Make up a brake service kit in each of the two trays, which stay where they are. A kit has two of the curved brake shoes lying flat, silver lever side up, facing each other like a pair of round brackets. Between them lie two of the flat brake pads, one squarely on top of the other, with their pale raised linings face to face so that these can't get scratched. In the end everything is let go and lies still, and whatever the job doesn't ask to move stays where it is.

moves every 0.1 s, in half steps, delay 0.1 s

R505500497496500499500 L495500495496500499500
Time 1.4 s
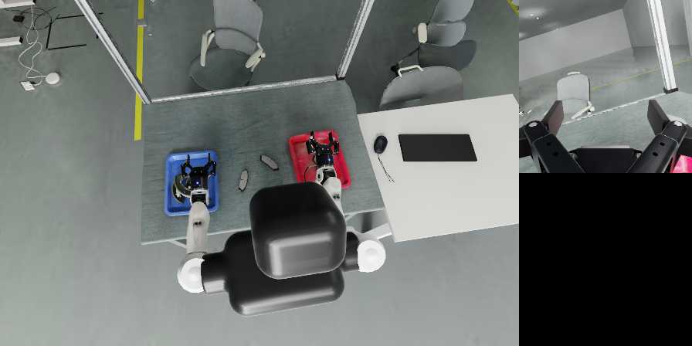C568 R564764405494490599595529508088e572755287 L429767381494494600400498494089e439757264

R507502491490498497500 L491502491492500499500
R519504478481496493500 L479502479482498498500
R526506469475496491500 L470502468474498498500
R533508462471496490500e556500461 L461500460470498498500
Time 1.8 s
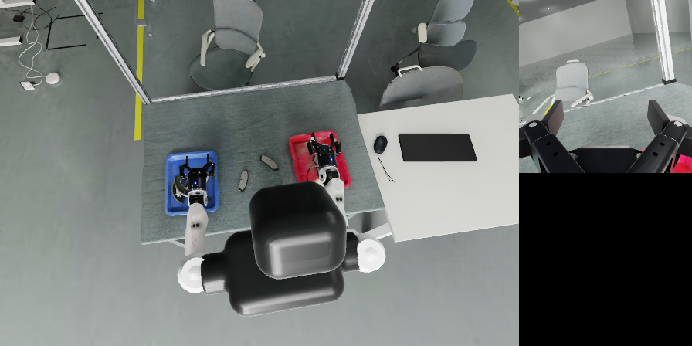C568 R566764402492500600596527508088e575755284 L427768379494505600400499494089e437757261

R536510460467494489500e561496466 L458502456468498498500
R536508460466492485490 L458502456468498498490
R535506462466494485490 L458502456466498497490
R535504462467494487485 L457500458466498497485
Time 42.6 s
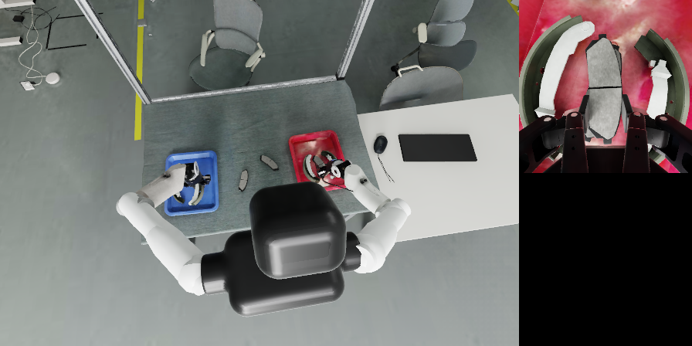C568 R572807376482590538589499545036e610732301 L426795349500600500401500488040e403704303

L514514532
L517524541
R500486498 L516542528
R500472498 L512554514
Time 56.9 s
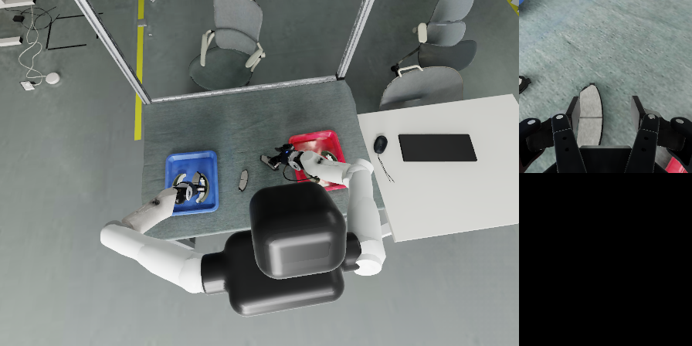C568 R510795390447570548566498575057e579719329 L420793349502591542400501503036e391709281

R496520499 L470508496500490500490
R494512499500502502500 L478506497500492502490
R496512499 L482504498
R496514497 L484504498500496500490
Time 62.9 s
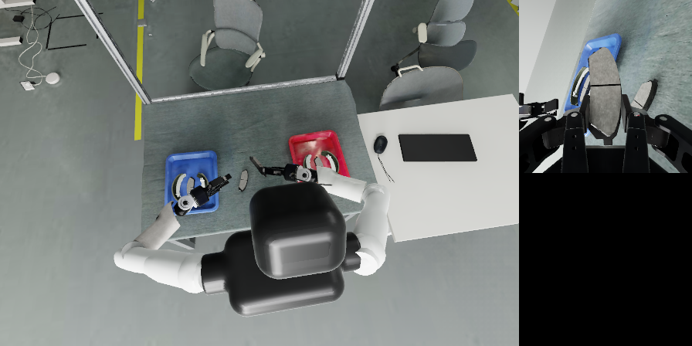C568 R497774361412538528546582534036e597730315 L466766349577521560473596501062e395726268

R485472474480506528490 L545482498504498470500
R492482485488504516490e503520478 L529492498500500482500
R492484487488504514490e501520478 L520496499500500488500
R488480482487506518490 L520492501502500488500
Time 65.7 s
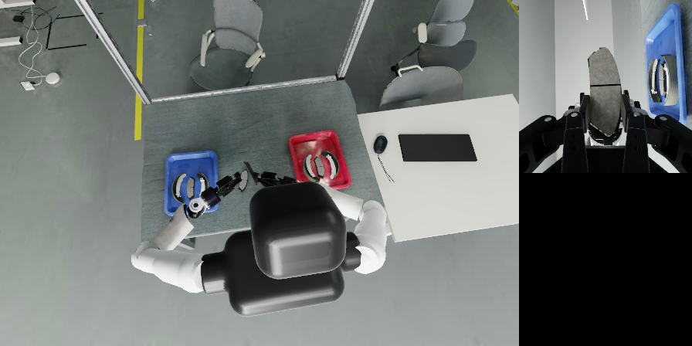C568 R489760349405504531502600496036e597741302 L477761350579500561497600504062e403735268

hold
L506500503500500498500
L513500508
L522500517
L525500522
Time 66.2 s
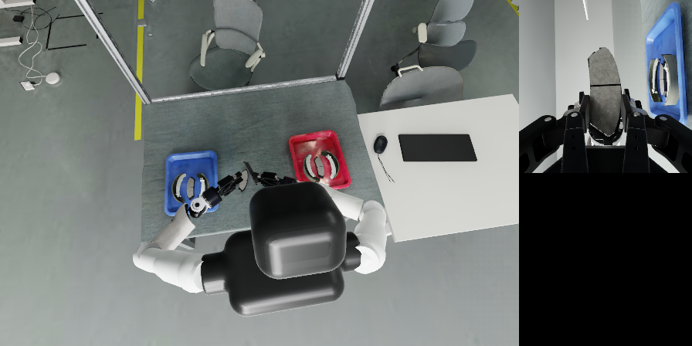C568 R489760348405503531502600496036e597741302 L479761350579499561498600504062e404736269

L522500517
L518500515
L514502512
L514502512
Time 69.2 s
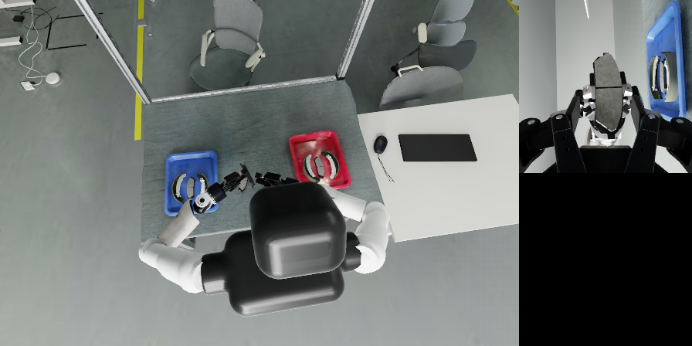C568 R493760346405503530502600496057e600740301 L482762354580502560495600504038e406737273

R554496505492490497500 L438522498491506533490
R546492520488486496500 L439522506491506535490
R536488529486482496500 L441522506491508535490
R531486537486480496500 L440524508493508537490
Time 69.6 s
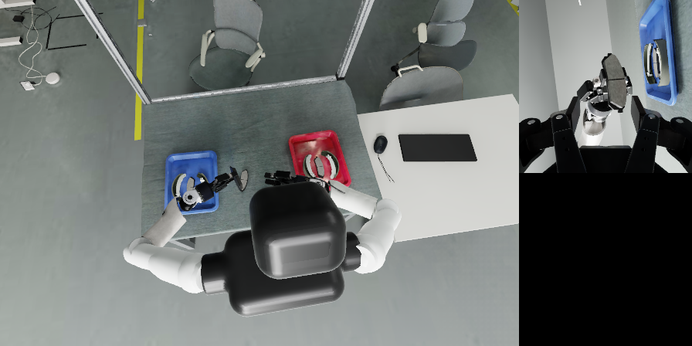C568 R502759347402507520504599487057e607735302 L470767353580524555473596498038e398728272

R529486538486478496500 L438524508493508537490
R527486538486478496500 L438524508491506537490
R525484538486480496500 L438524510491506537490
R523484537486480496500 L438522510493508535490
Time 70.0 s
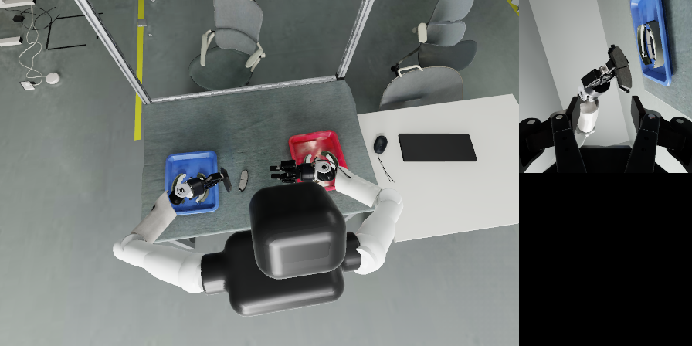C568 R507758352401511502510597476057e606729309 L458773353573548548448585494038e394721275

R521484535486478496500 L438522510493508535490e494482513
R518486531488480498500 L440524510491506537490
R514486528490484499500 L442522510491506535490
R507490519492490499500 L440522508491508535490
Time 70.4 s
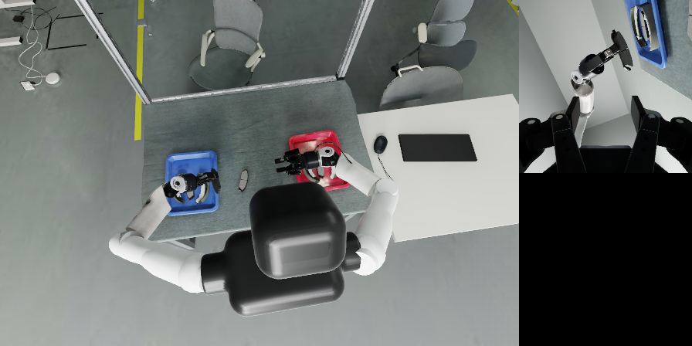C568 R512756358402512487516594469057e603725316 L447778354562567540429570492038e393717277

R504492513496494499500 L438522510491506535490
R501496506 L440522510493506535490
R499496504 L442522510493508535490
L442522508491508535490
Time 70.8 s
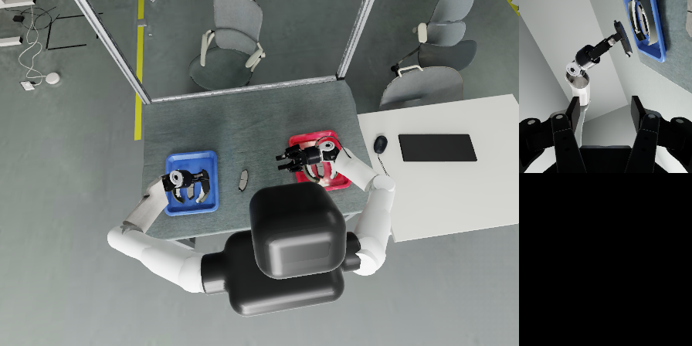C568 R513755360403512481518593467057e600724319 L435784355545583532413549493038e393714282

L442522510491508535490
L448520509491508533490
L456518508494506529490
L467514508495504524490
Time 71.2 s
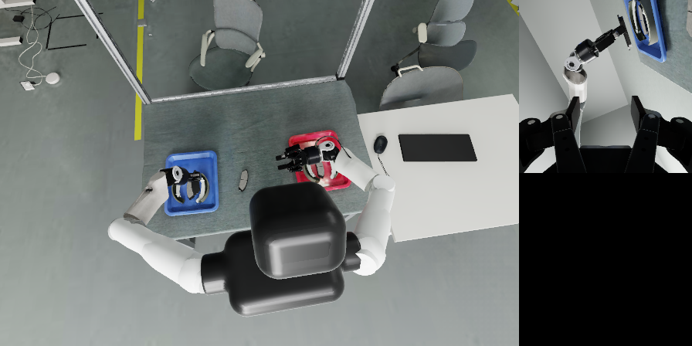C568 R513755360403512481518593467057e600724319 L423789356524594524403526496038e395712287

L471512506496502518490
L475510505496502516490
L477508503496502514490
L483506504499502510490
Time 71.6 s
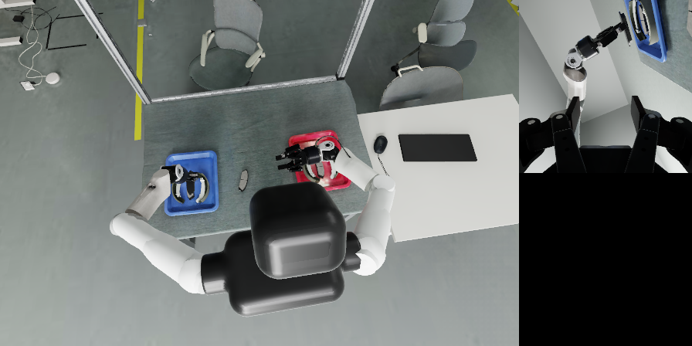C568 R513755360403512481518593467057e599724319 L416792357510598520401510498038e397711291

L485506504499502510490
L488506500497502508490
L488504502497502508490
L486506502499502508490
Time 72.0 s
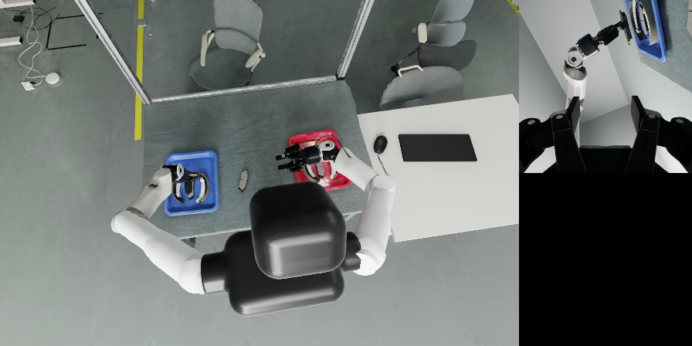C568 R513755360403512481518593467057e599724319 L413793357504598518400504499038e397711292

L488506502499502508490e504510501
L492504501
hold
hold
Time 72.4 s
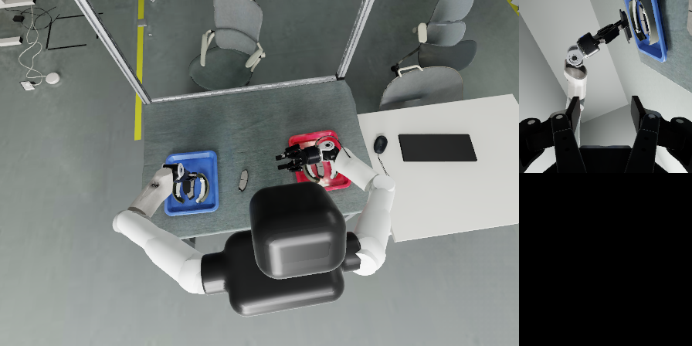C568 R513755360403512481518593467057e599724319 L411794357500599517400500500038e398712293

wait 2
L500508500
L500518498
L500536498
L498548498
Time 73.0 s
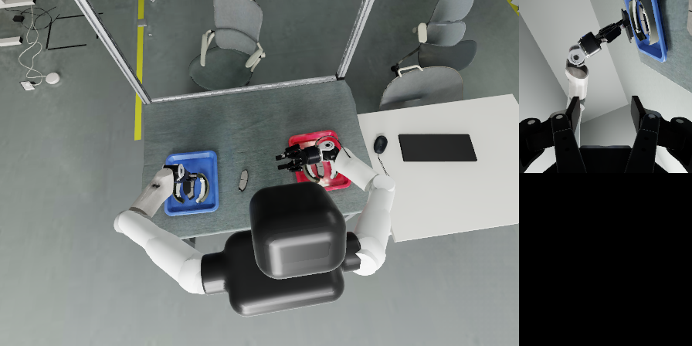C568 R513755360403512481518593467057e599724319 L411796357500598517400500500038e399714293

L501550496
L503546496
L503532496
L503522496
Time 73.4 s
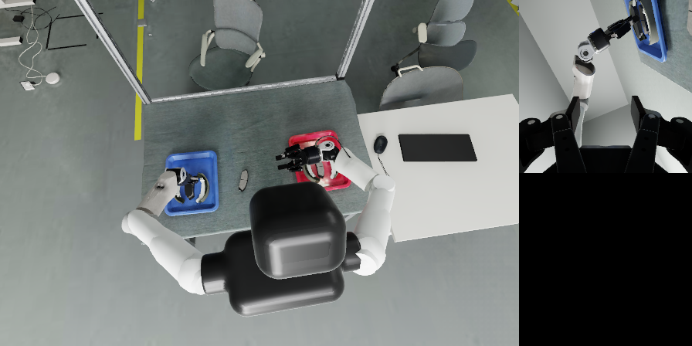C568 R513755360403512481518593467057e599724319 L411805357500599517400500500038e403718294

L500510498500498500517
L500504498500498500517
L500502500500500500515
hold
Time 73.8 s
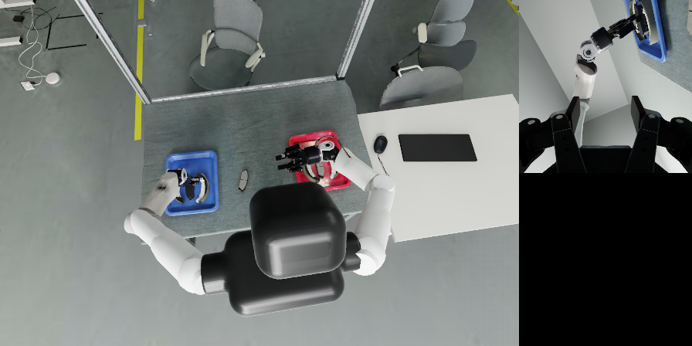C568 R513755360403512481518593467057e599724319 L411807357500599517400500499050e404719294

hold
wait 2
L500488500
L500474500
L506450501
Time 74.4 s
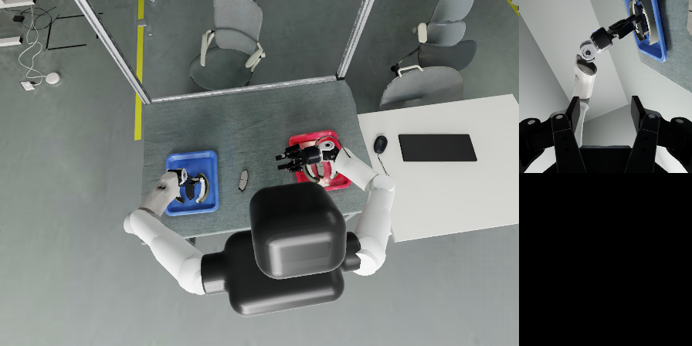C568 R513755360403512481518593467057e599724319 L411806357500599517400500500053e403718294

L512434502
L534442505504504499500
L554460505506506499500
L544480500504506499500
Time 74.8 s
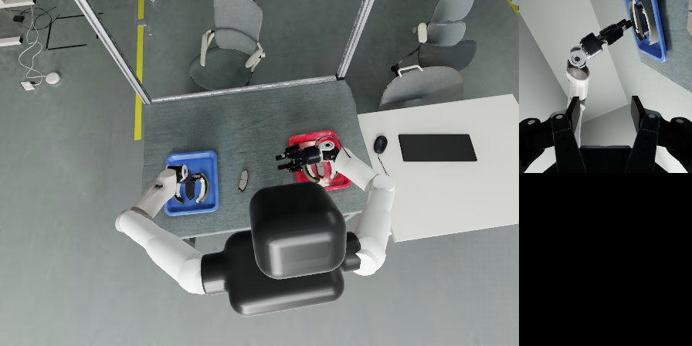C568 R513755360403512481518593467057e599724319 L416795357501598518400501501053e399714293

L548492503504506501500
L560498502504506501500
L576502502504510499500e519524509
L575502500504510499505e521526507
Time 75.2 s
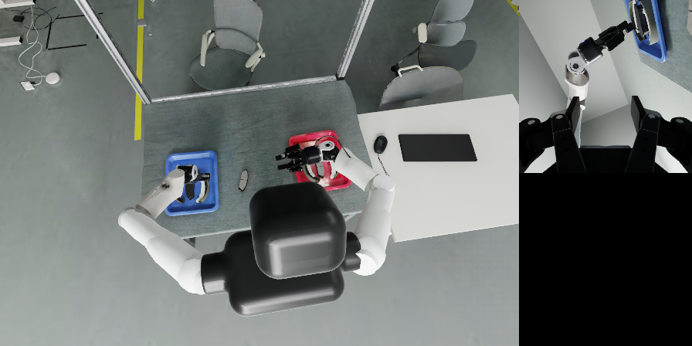C568 R513755360403512481518593467057e599724319 L427793358501598521400500505053e401715294

L579504497502508498505
L575504500504508499500
L577504500504510499500
L577504498504508499500
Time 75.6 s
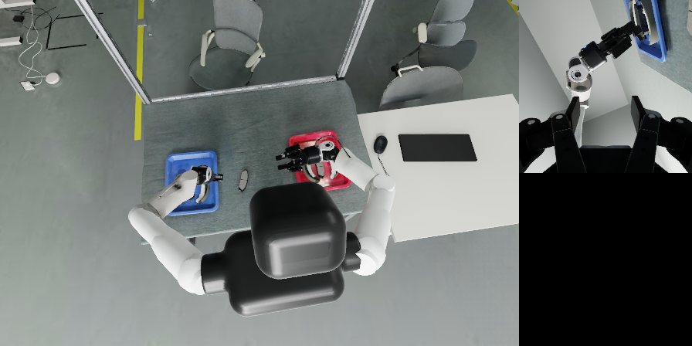C568 R513755360403512481518593467057e599724319 L442794358503597524400501510058e406719297

L577502500504508499500
L575502500504510499500
L577502500504510499500
L577500500504508499500
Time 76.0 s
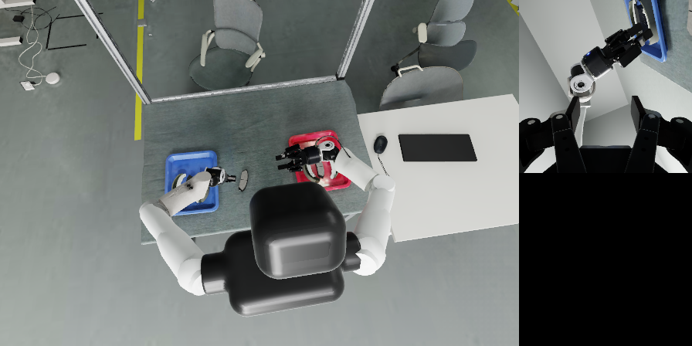C568 R513755360403512481518593467057e599724319 L456795358505596526401501515058e412722301

L577506500504508499500
L570512502504508499500
L559514500504506501500e540530505
L538524499e533530496
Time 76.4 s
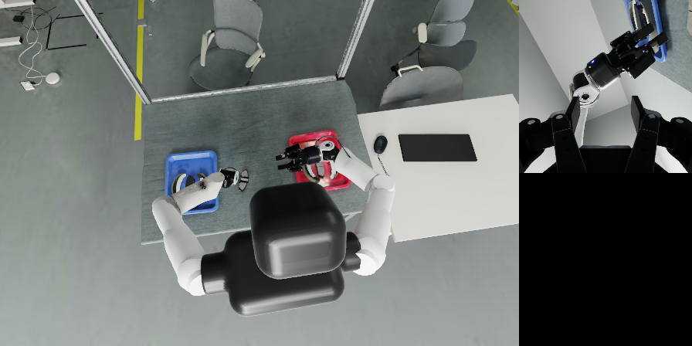C568 R513755360403512481518593467057e599724319 L470796358506595529402500520058e419726304

L525532495500502498500
L514528498
L510522499
L510518499
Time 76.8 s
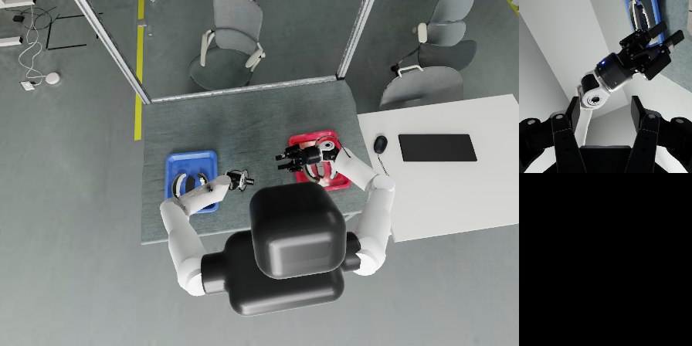C568 R513755360403512481518593467057e599724319 L475801358507595530402501521058e424730303

L506512499
L502510498
L500514500
L500516500
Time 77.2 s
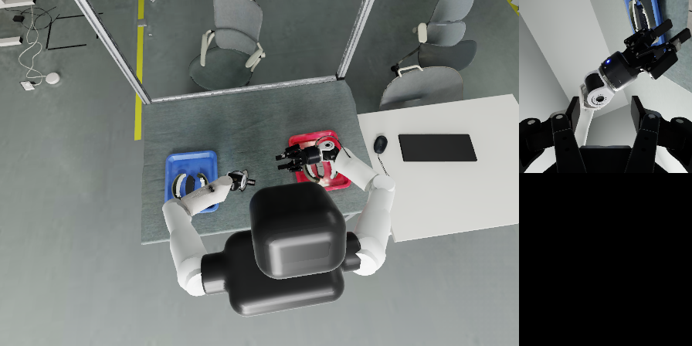C568 R513755360403512481518593467057e599724319 L475804358507595530402501521058e426732303

L500516498
L500510498
L500506498
hold
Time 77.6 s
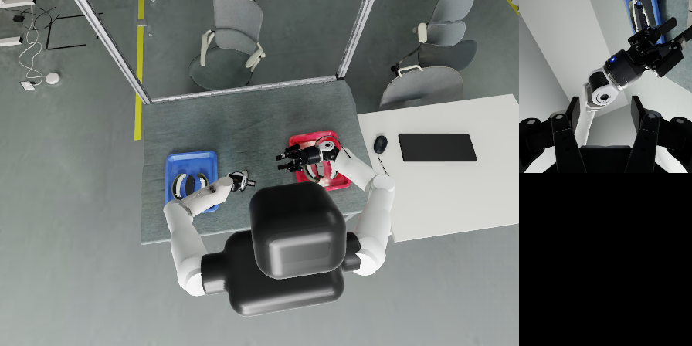C568 R513755360403512481518593467057e599724319 L476806358507595530402501521058e427733303

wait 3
L500516500500502500500
L500532500
L500528498
L502516498
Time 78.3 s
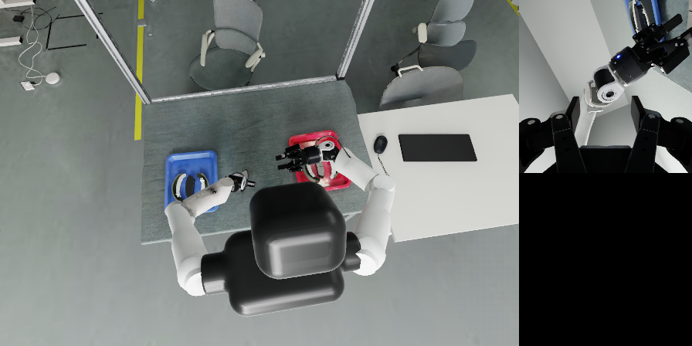C568 R513755360403512481518593467057e599724319 L475810358507595530402501522058e428734302

L502508500
L500508498
L500508498
L500510500
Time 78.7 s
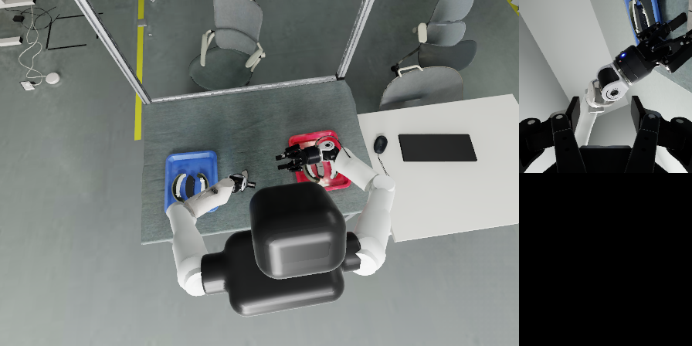C568 R513755360403512481518593467057e599724319 L476812358507595530402501522058e429735302

L500506500500500500460
L500502500500500500460
L500500500500500500460
L500500500500500500465
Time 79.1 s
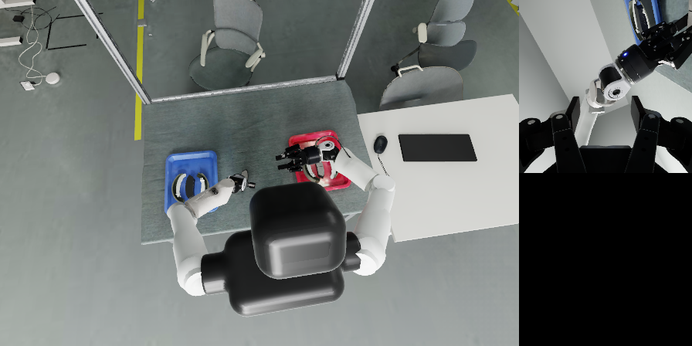C568 R513755360403512481518593467057e599724319 L476813358507595530402501522036e430735302

L500500500500500500465
L500500500500500500465
L500490500
L500482500
L500458502
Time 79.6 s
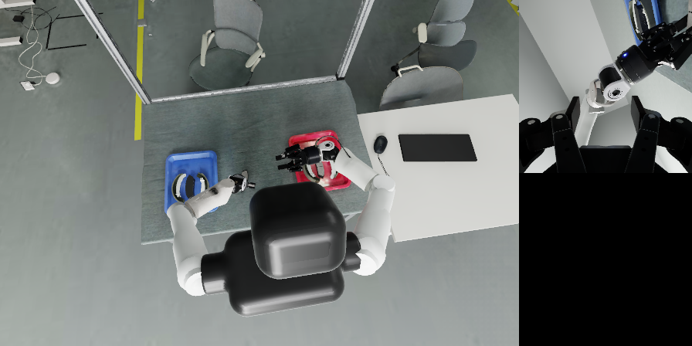C568 R513755360403512481518593467057e599724319 L476812358507595529402501522036e429735302

L499440504
L499430508
L497430508
L497446506
